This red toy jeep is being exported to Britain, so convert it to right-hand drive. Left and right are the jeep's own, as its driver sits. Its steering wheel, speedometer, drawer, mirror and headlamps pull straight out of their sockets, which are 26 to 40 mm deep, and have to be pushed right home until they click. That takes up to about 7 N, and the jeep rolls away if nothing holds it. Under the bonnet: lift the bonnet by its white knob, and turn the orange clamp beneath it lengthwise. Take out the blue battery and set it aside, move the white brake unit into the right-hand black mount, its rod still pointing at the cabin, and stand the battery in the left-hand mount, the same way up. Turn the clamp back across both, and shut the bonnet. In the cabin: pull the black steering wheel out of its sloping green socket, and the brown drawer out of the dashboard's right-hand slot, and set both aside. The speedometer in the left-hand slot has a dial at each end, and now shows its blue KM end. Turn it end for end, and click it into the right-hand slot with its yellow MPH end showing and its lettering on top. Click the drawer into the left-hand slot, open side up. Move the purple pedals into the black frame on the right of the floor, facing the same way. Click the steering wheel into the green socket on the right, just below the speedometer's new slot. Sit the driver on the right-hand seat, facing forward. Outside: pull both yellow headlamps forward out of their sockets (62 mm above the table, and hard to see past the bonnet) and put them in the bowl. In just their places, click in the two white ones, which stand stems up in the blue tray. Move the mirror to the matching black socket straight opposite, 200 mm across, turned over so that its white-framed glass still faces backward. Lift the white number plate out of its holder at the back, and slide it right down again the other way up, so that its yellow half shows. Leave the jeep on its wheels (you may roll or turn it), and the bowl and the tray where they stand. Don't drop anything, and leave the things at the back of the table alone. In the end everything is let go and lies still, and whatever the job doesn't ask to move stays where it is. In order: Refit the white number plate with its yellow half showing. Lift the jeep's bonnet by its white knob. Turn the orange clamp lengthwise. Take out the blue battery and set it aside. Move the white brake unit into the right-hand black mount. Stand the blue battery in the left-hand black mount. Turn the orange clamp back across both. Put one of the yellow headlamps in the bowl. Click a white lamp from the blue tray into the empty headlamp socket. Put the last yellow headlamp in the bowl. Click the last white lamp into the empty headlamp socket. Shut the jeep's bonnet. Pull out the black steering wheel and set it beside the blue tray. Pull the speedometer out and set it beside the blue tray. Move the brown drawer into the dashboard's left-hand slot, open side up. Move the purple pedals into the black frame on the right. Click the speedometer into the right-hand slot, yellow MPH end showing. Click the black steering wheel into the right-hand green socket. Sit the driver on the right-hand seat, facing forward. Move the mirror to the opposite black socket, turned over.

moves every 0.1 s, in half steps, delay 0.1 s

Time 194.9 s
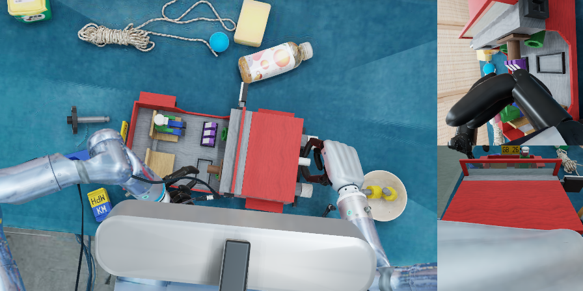C580 R546747283414550512514500599016e597659232 L488742274543551575486585450034e410663256

L513512505501498492500
L509512505501498494500
L509510505501500494500
L511510505501500494500
L511510505501498494500
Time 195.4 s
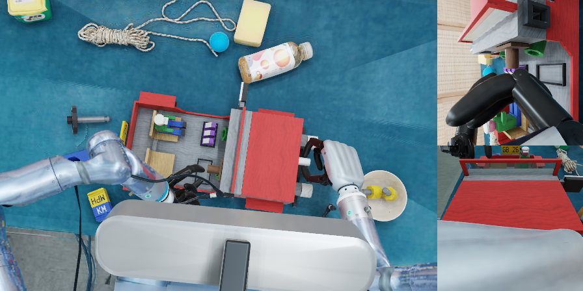C580 R546747283414550512514500599016e597659232 L491745275545548575491586451034e410666255

L506506503
hold
hold
hold
L509506507
L519510512
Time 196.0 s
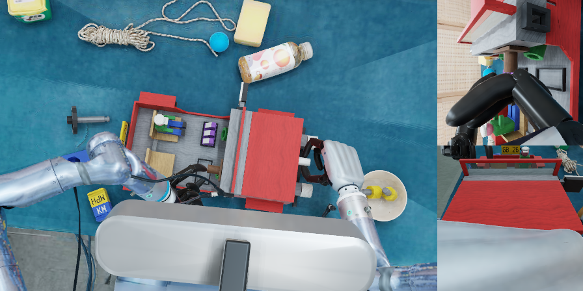C580 R546747283414550512514500599016e597659232 L492746276546547576493587451034e411668255

L528510515
L530510515
L517506508498502500468
L506502501498502500468
L500500498500500502487
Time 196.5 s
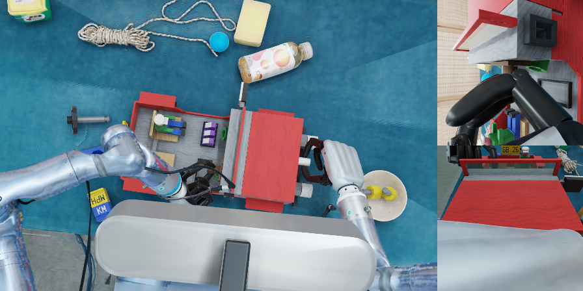C580 R546747283414550512514500599016e597659232 L497748279546547575493587450018e415670256

L500500498500500502487
L500500498500500500487
L492500499
L484500501
L478500502
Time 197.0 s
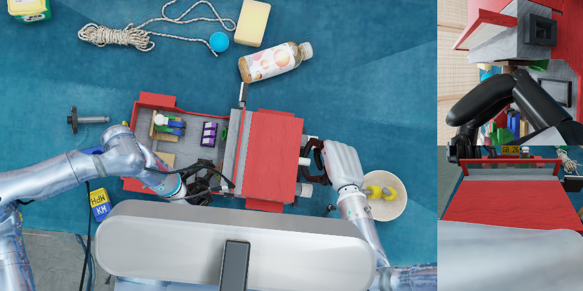C580 R546747283414550512514500599016e597659232 L496748279546547576493587451018e414670256

L476500502
L470500503
L466500503
L468500503
L480500502
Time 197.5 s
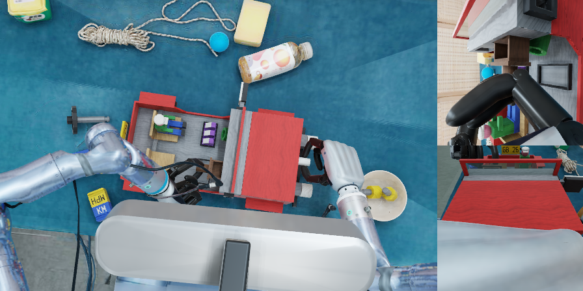C580 R546747283414550512514500599016e597659232 L490748280546547576493587451018e410669254

L484500501
L484500501
L482500502
L484498503
L482498504
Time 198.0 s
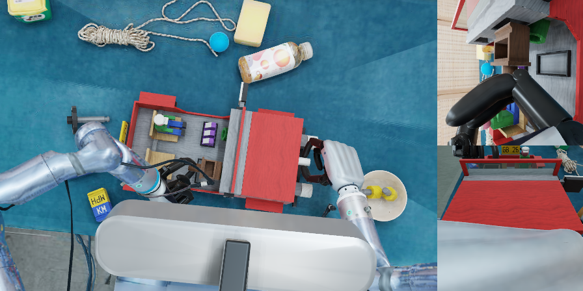C580 R546747283414550512514500599016e597659232 L486749280546547575493587450018e408669253

L484498503
L490498501
L496498500
hold
hold
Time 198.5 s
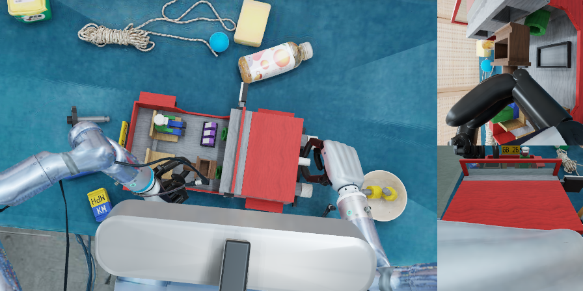C580 R546747283414550512514500599016e597659232 L484749280546547576493587450018e408669253

hold
L506498526
L511498551500500498490
L516498565
L513500555498500496490
L514500547
L510502537
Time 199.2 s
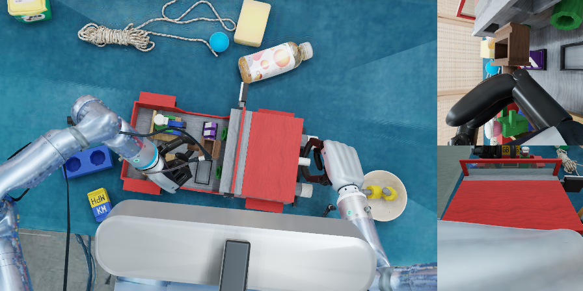C580 R546747283414550512514500599016e597659232 L486748294547546575494587450018e414669256

L508500523
L508500517500498498490
L510500517
L510500517
L507498513
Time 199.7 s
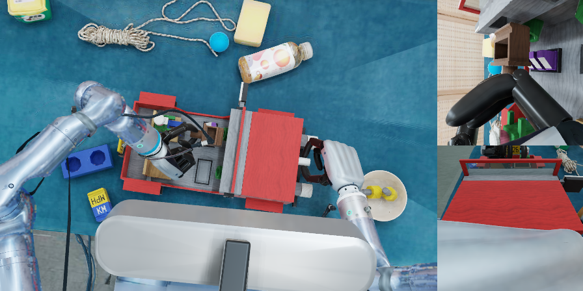C580 R546747283414550512514500599016e597659232 L488748300547545576496587451018e420670258

L507500511
L507500513
L507500513
L505498508
hold
